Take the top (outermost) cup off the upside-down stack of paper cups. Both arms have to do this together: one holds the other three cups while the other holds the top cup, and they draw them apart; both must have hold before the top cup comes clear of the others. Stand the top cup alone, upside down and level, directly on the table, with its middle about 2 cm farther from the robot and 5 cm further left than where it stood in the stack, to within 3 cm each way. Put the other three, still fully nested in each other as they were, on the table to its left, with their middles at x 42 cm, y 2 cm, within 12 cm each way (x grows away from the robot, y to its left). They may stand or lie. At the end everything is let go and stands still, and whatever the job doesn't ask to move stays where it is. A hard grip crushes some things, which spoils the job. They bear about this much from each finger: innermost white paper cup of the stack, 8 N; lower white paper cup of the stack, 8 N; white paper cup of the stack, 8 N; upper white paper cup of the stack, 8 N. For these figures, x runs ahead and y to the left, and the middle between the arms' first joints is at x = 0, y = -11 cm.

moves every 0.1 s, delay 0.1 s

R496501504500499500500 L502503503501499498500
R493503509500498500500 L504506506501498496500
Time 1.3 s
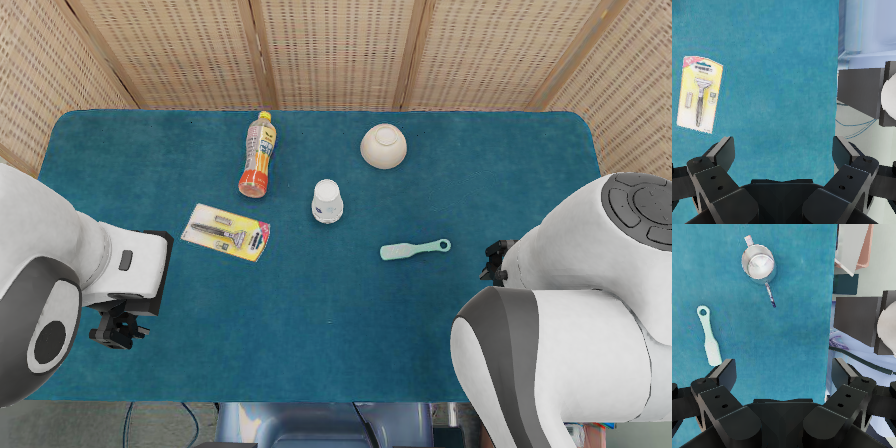C569 R557653276502600497501497400085e555566159 L433651280500600498495498400085e429566163

R482507521500495500500 L511516515503495491500
R472512533499492501500 L518527523504492485500
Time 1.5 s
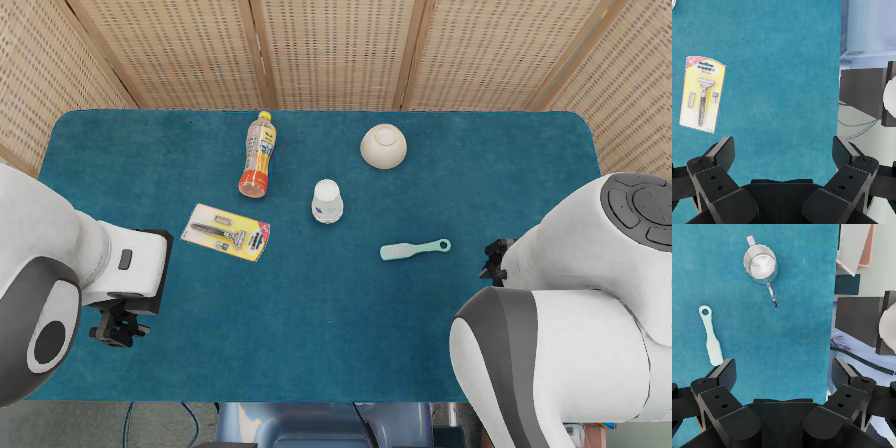C569 R557652276502600498501498400085e555566160 L434651281501600499495500400085e429566163

R456520551498488501500 L526543534506489477500
R445527565497485502500 L532556542506487472500
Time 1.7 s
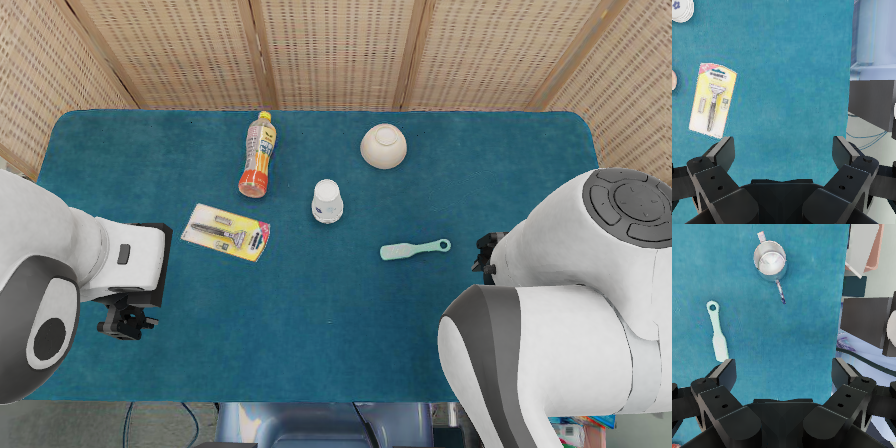C569 R554653280503600500505500400085e555565163 L436653284509600504500504400085e428565165

R437533575496483502500 L536564547507486469500
R435537580496483502500 L536567549507485469500
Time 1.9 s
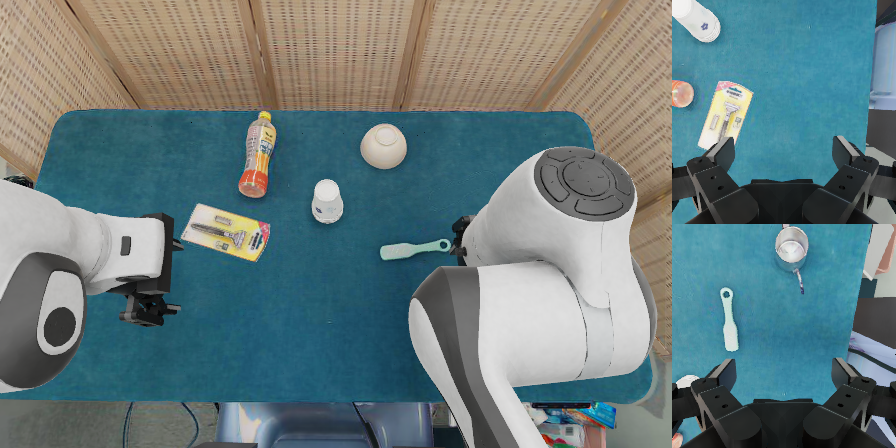C569 R547655288504600502512501401085e555562172 L441659291524597510508509401085e426563170

R434539581495483503500 L535568550507485469500
R435539580495483503500 L534568551507485471500
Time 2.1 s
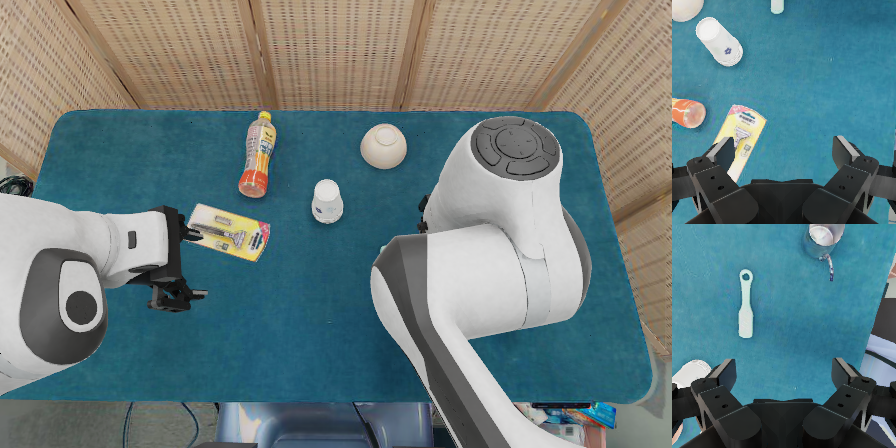C569 R538659299504600502521501402085e554559185 L448667298540590518517512402085e423561180

R436539579496482503500 L530564548506486474500
R455529558497487502500 L521551542505489481500e524501588
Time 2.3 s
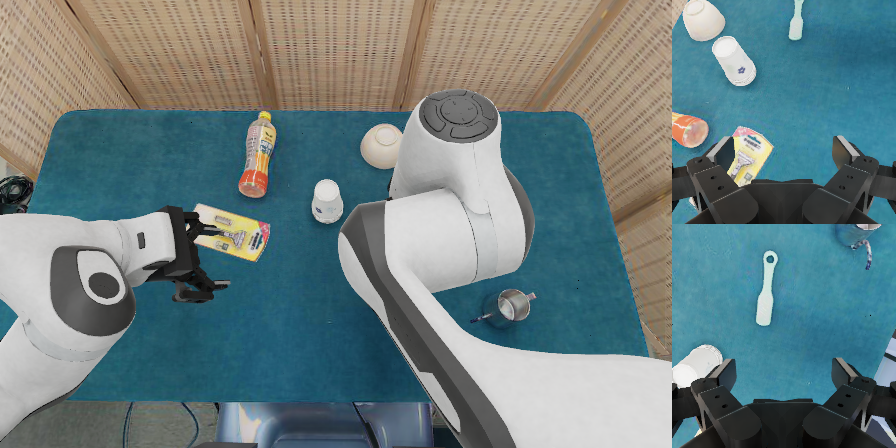C569 R528664310503600501529500404085e552559200 L453676303553581524526511404085e422559192

R456530557497487501500 L522550547506488481500e536509592
R473520539498491500500 L514538540505491487500
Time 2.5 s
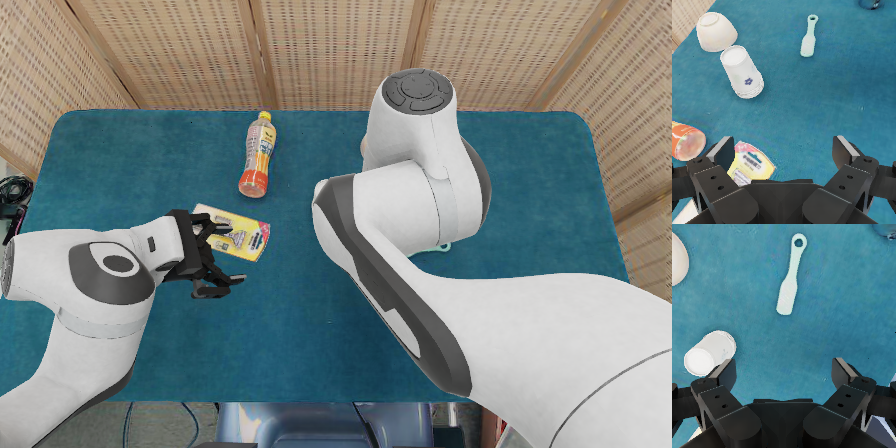C569 R521669319501600500536500407085e550561212 L457682308560574530534511406085e425559203

R466524546499489500500 L520544543505491483500
R458531555500486499500 L525549548507488477500
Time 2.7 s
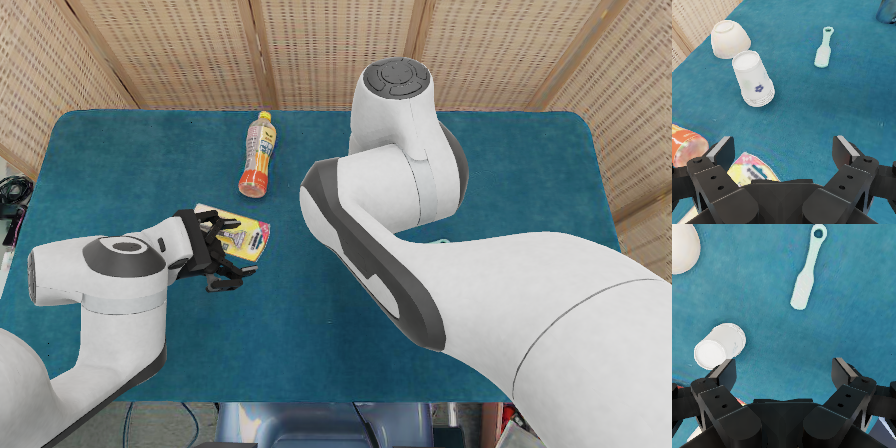C569 R516672325500600499540500408085e549563219 L461687313564568536539511409085e429560213

R451541561500484499500 L529555551509487473500
R446551565500483499500 L529564551509486474500e543554602
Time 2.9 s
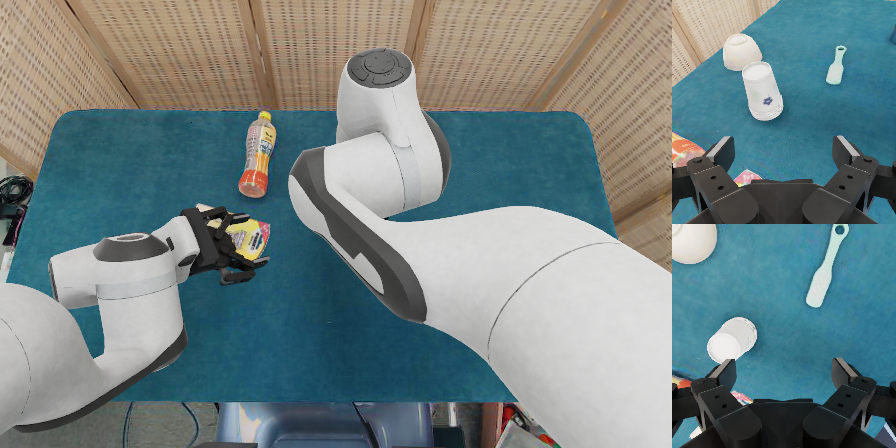C569 R510674331499600500545500411085e547566226 L465691319570557543547509412085e433563223

R454555557499485499500 L525563545507488478500e539558592
R463555548499487499500 L521558540506490482500
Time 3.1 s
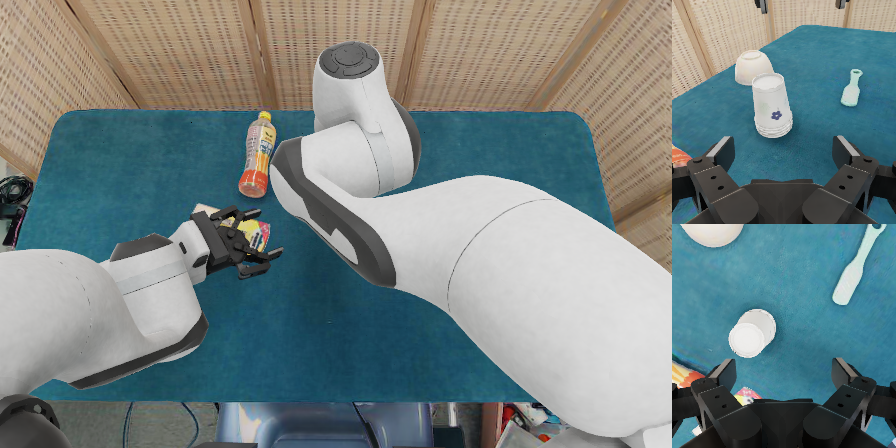C569 R503680339499600500552501415085e544571235 L470698325574544550554505416085e438569236

R477544534500490499500 L515544530505493488500
R486533523500492499500 L511530523505495491500
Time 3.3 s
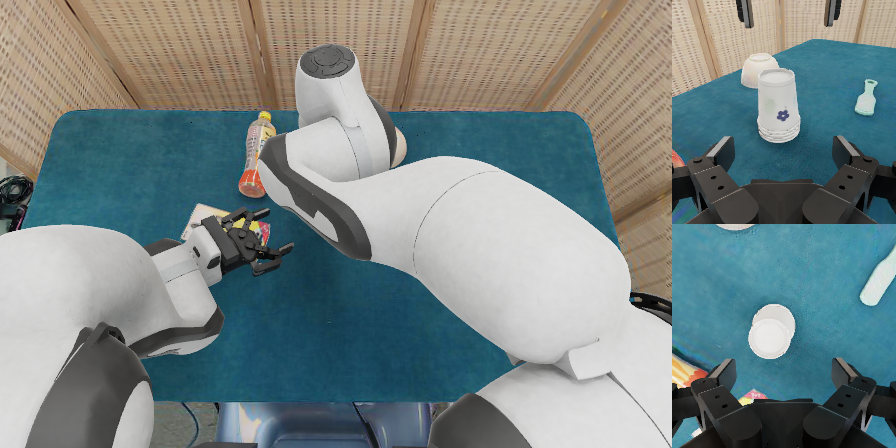C569 R497688345499600500557500418085e541577244 L474706329576536555558501419085e443576246

R494518513501495499500 L507516516504497495500
R498508508501496498500 L503507511503498497500
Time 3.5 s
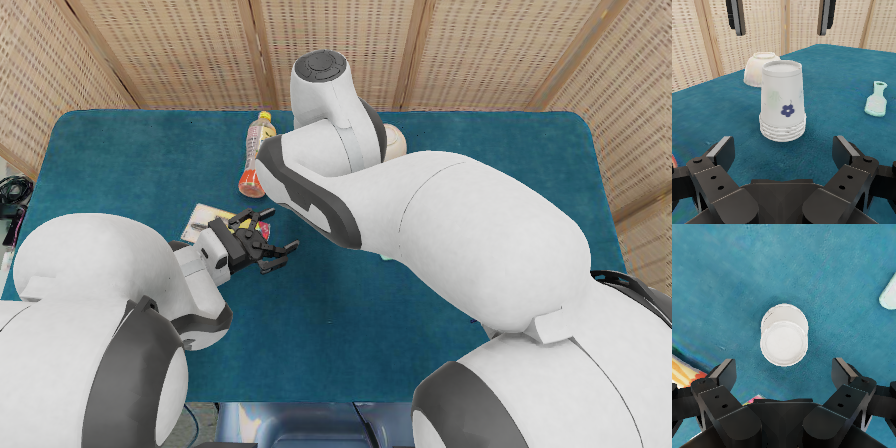C569 R495693348498600499559500419085e540581248 L475711332576532557560500420085e445581252

R499503505501497498500 L500503508502498498500
R499502504501498498500 L499501506502498499500
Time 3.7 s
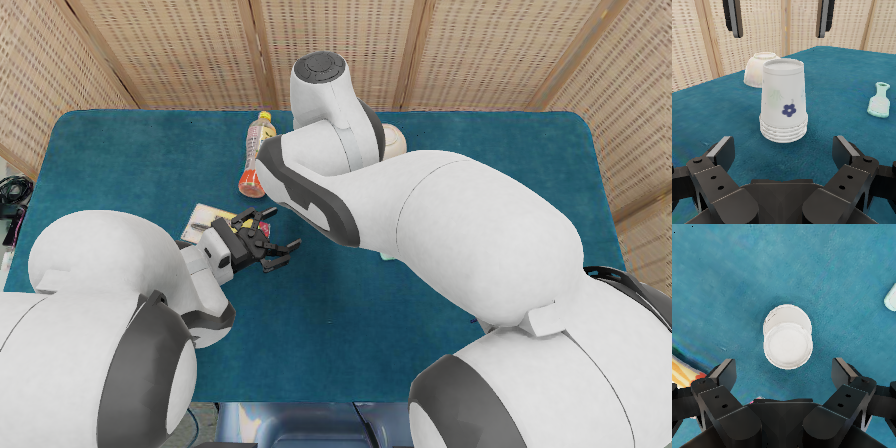C569 R495694348498600500560501420085e540582249 L476712333576531557560499420085e446582253

R500503503 L499502504
R500504503 L499502504
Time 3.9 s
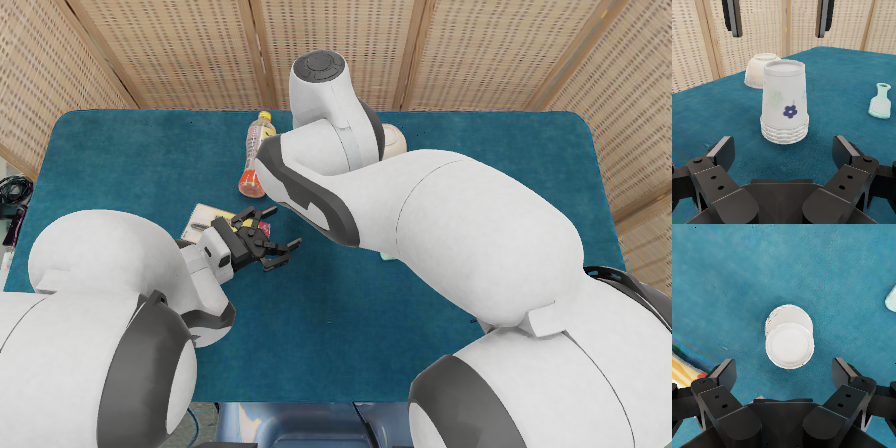C569 R494693349498600500560501420085e540582249 L476711333576531557560500420085e446582253

R500504502 L500503503
R500504502 L500504502
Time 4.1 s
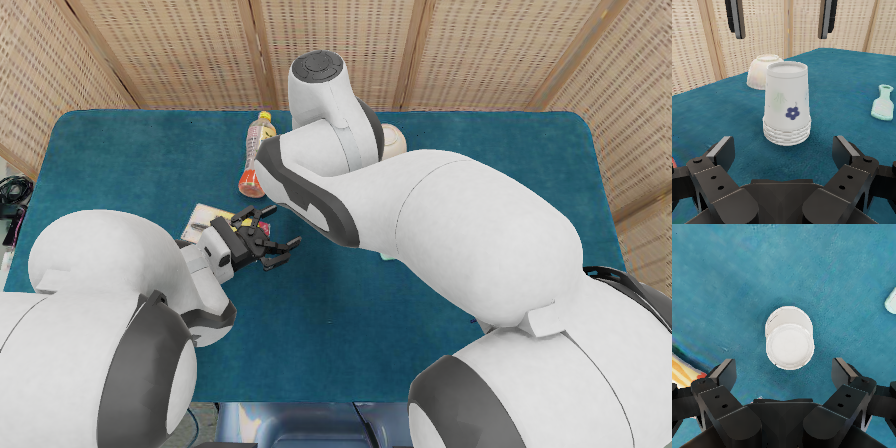C569 R495693349499600500561501421085e540582249 L476711334576530558561500421085e446582253

R500503502 L500504501
R500503502 L499504501
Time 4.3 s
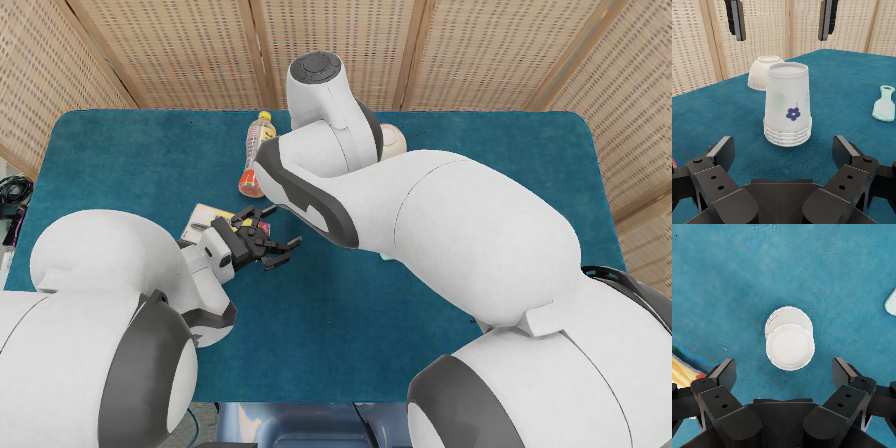C569 R495694349500600500561501421085e540582249 L476711334575530559561500421085e446583254

R500501502 L499502501
hold
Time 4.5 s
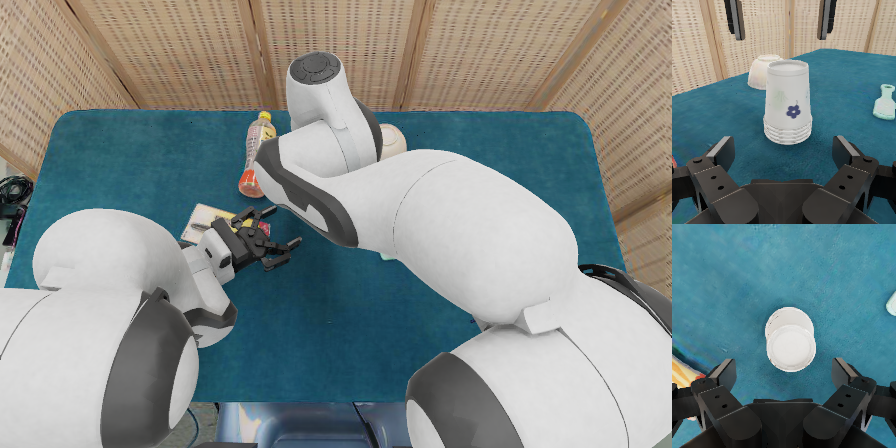C569 R494694349500600500562500421085e540582249 L476712334575529559561500421085e446583254

hold
hold
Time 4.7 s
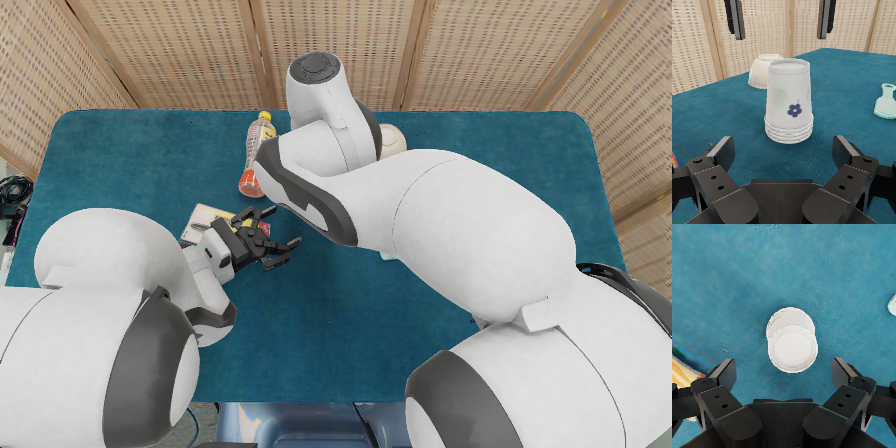C569 R494695350500600501562501421085e539583250 L476712334575529559562500421085e446584255

hold
R501499498
R501500498
R501500498
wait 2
R502502499
R503505500
R505507500
R504508500
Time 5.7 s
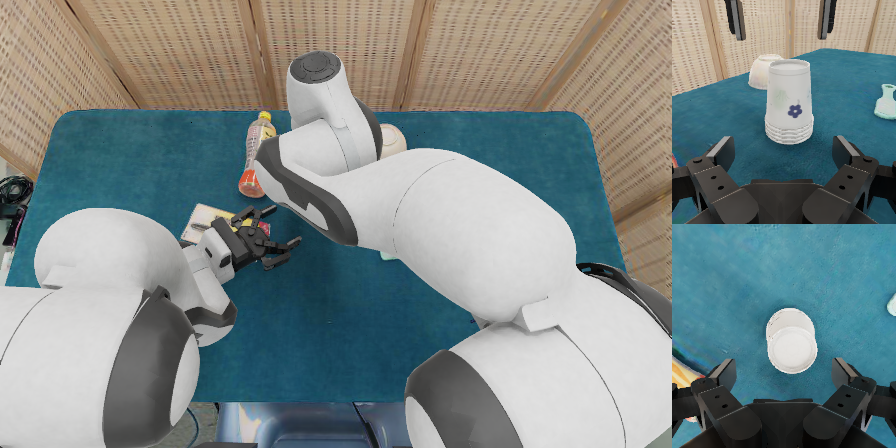C569 R495695350500600500561500421085e539583250 L476712335575529559561500421085e446584255

R504509500
R503511500
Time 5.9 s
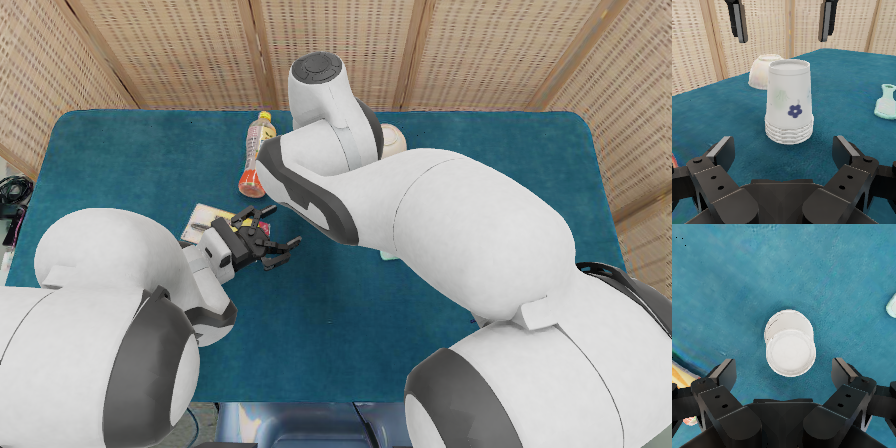C569 R495696350500600500561500421085e539583250 L476712335575529559561500421085e446584255

R503512500
R503510501
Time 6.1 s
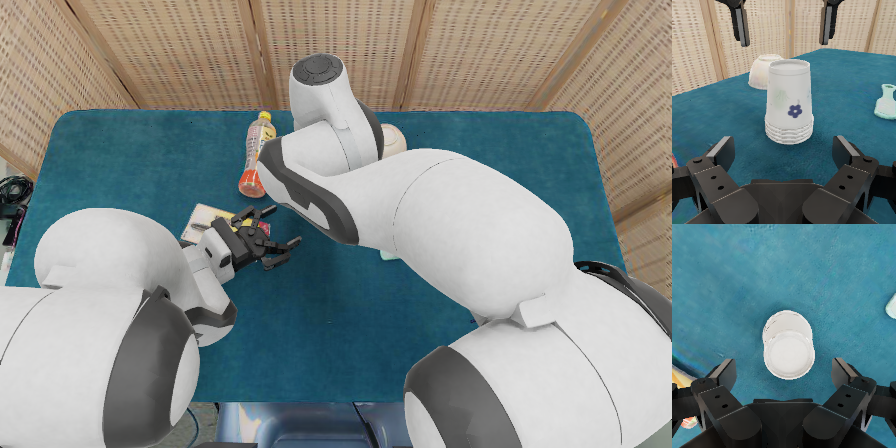C569 R496697349501600499561499421085e539583250 L476712335575529559561500421085e446584255

R502511501
R502511502
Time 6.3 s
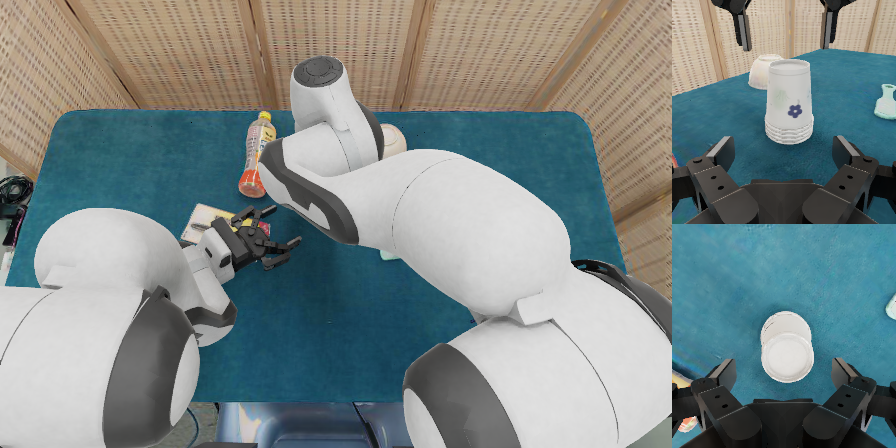C569 R496698349501600499561499421085e539584251 L476712335575529559561500421085e446584255

R502512502
R502511501
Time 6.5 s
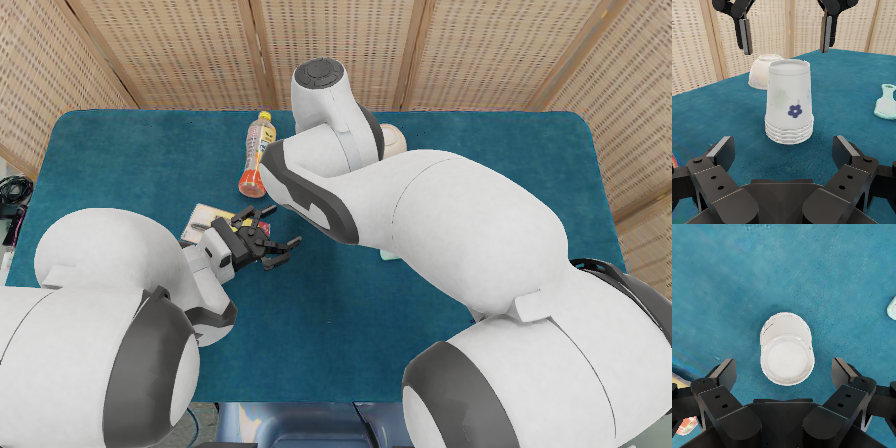C569 R497699349501600499561499421085e539584251 L476712335575529559561500421085e446584255

R502511501
R501512501
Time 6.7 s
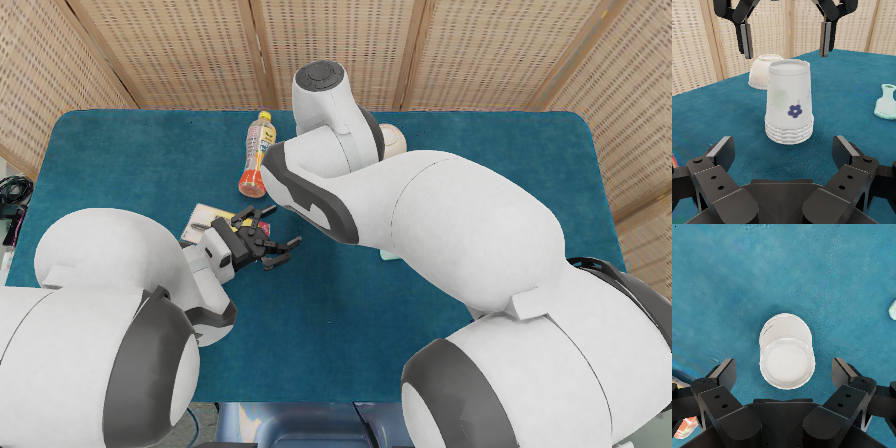C569 R497700349501600499561499421085e539585252 L476712335575529559561500421085e446584255

R501512501
R501511501
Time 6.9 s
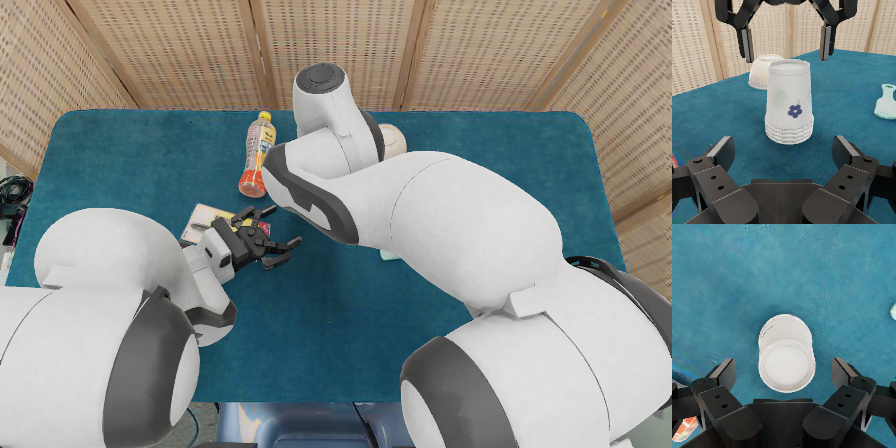C569 R497701349501600499561499421085e539585252 L476712335575529559561500421085e446584255

R501510501501500501473
R500509501501500501473
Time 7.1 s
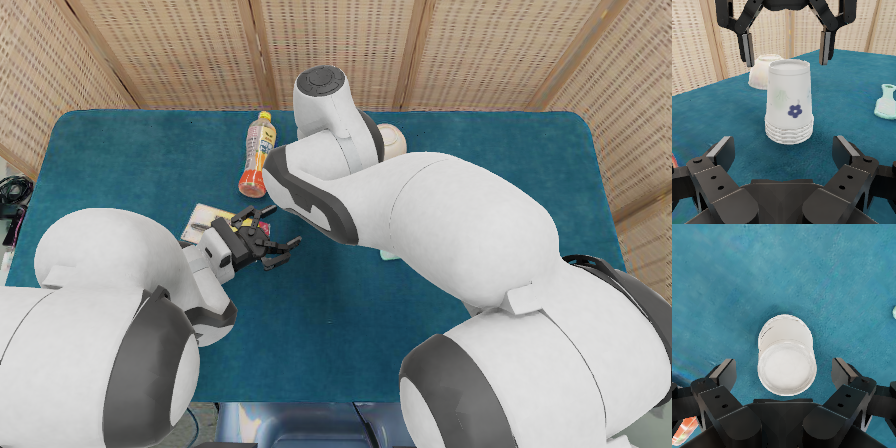C569 R497703349501600499561498421084e539586253 L476712335575529559561500421085e446584255

R500509501502500501475
R500509502502500501491
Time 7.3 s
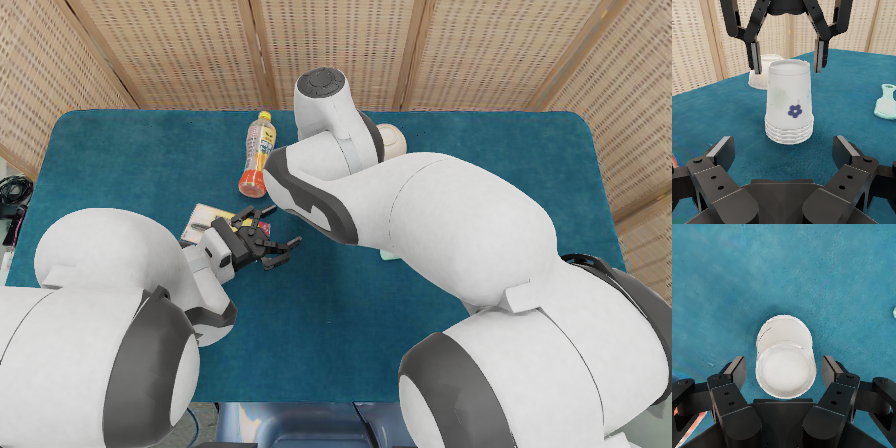C569 R497704349501600498561498421063e539586253 L476712335575529559561500421085e446584255

R500510502
R500510501
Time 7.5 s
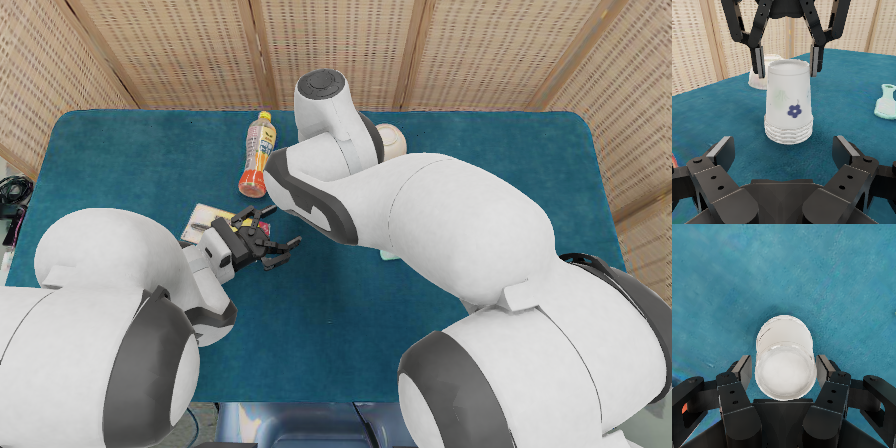C569 R497704349501600499561498421058e539586253 L476712335575529559561500421085e446584255

R500510501
R500510501
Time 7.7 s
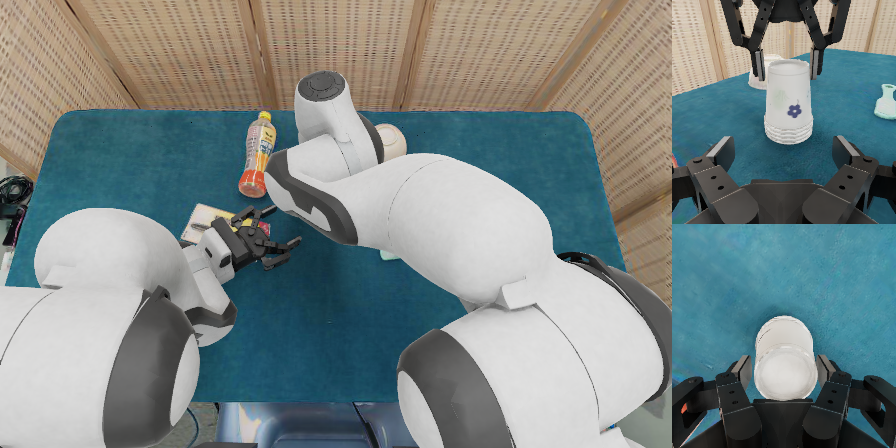C569 R497705349501600499561498421058e539587254 L476712335575529559561500421085e446584255

R500510501
R500510501
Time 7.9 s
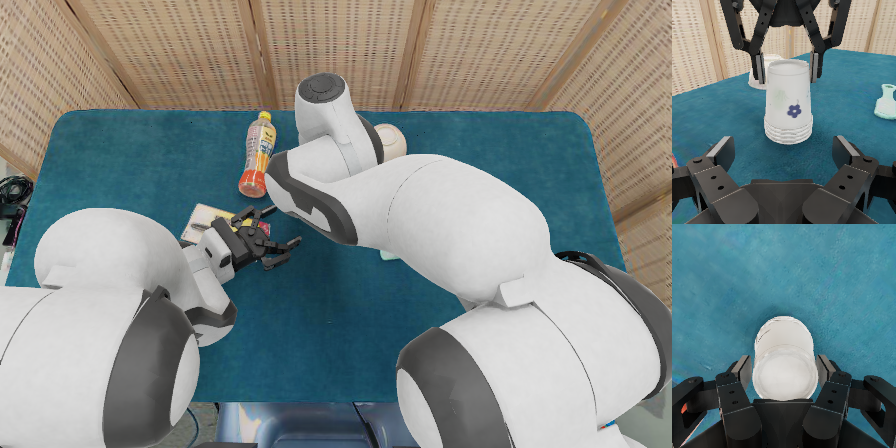C569 R497706349501600498561498421058e539587254 L476712335575529559561500421085e446584255

R500510501
R500510501
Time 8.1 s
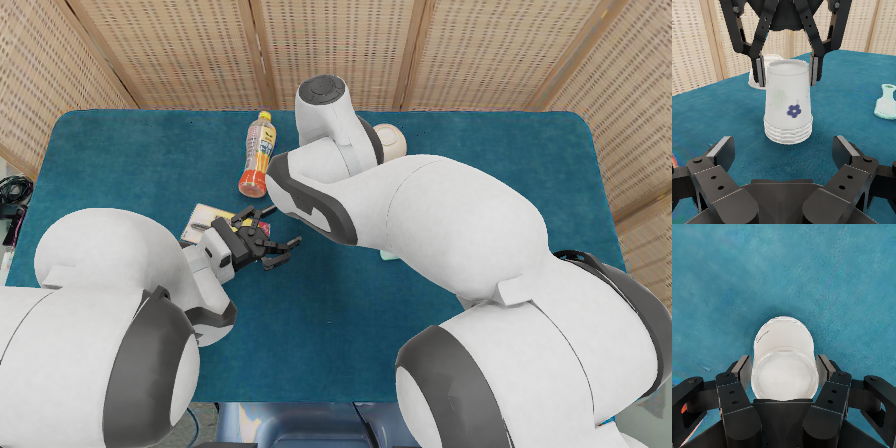C569 R497708349501600498561498421058e539588254 L476712335575529559561500421085e446584255

R499510501
R499510501
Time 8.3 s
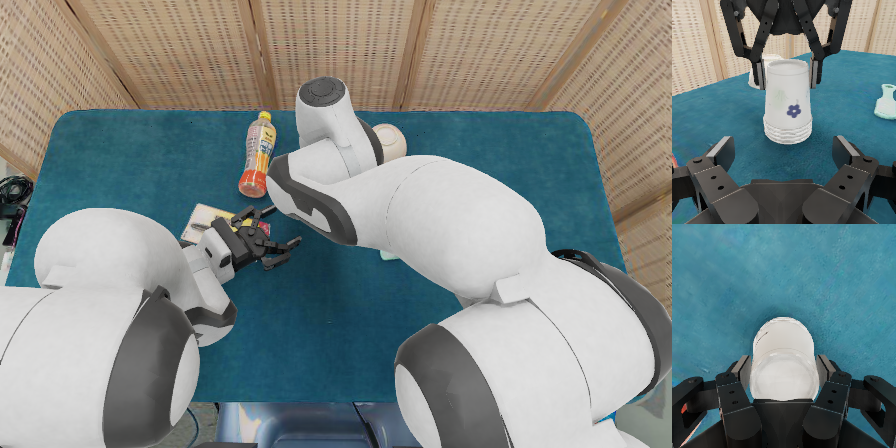C569 R497709349501600498561498421058e539588255 L476712335575529559561500421085e446584255

R499510501
R499511501
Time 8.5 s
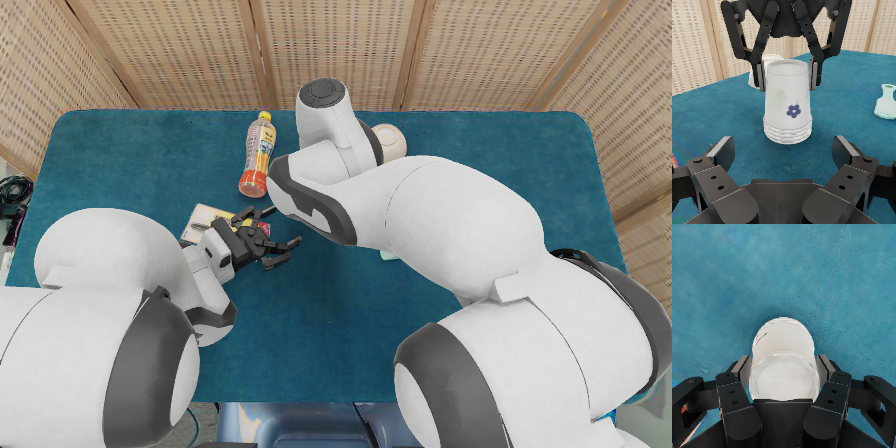C569 R497709349501600499561498421059e539588255 L476712334575529559562500421085e446584255

R499513501
R499514501
R499516501
R500500500500500500500
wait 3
R500493500 L502503501
R500487500 L503505502
R500477500 L509510507
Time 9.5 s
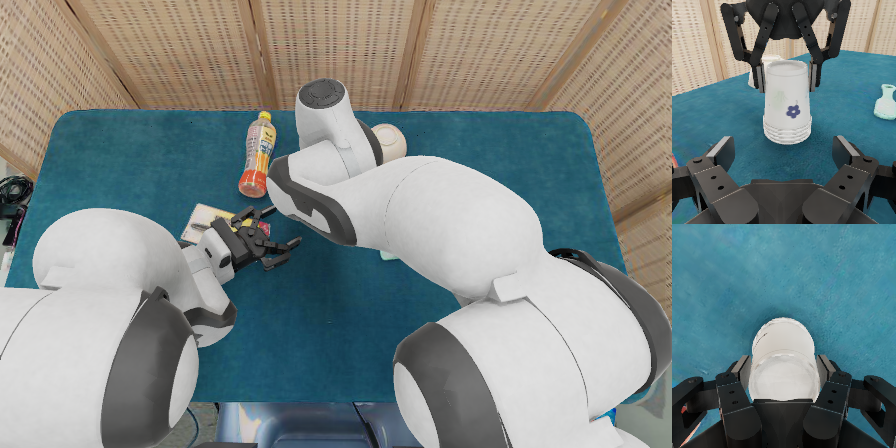C569 R497709349501600499561498421059e539588255 L476712334575529559562500421085e446583254

R500469499 L513515511
R500469498 L523520520
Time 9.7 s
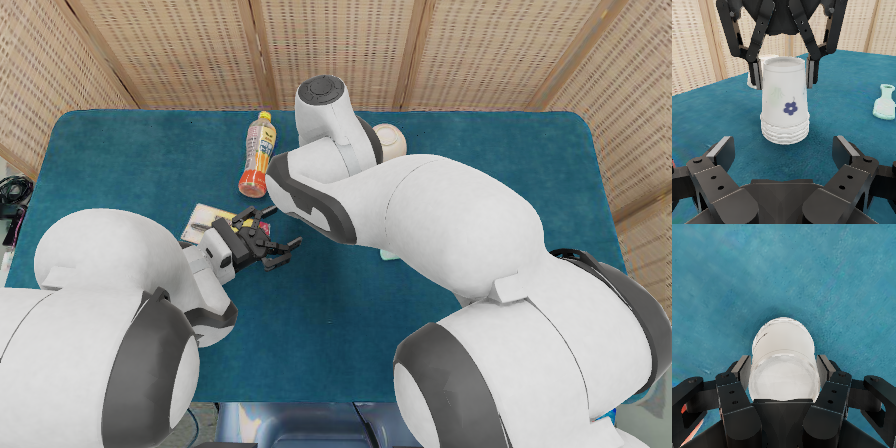C569 R497707350501600498561498421059e539588255 L477712334576529558561500421085e446583254

R500473496 L530524530
R499482495 L538526540
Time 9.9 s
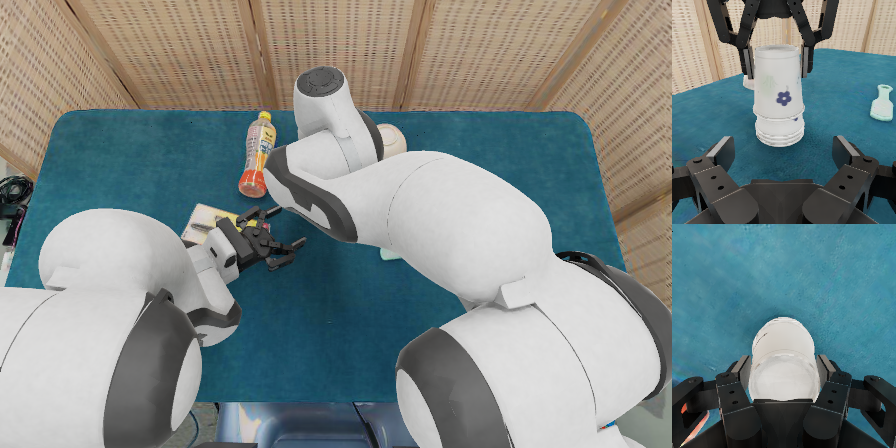C569 R497703351502600499561498421059e539587253 L479712335576530558560500420085e447584254

R499490495 L543527545
R499495494 L542525545
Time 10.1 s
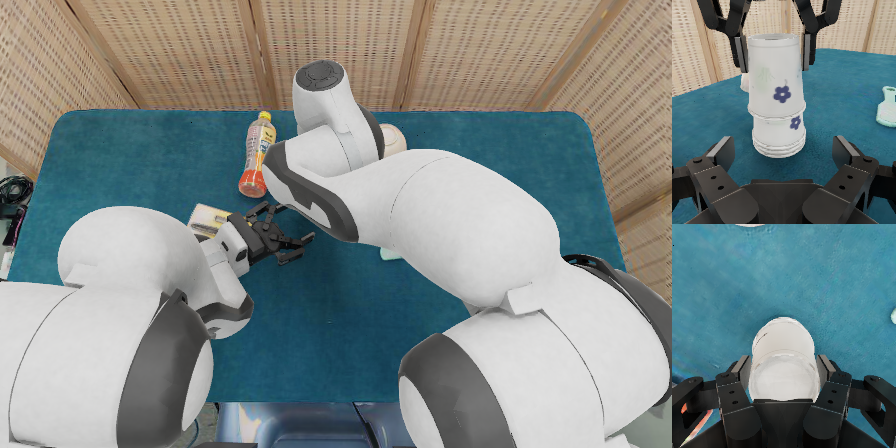C569 R498701351502600499561498421059e539586253 L485713339576530558560501420085e449586256

R499496494 L539522543
R499496494 L529520535
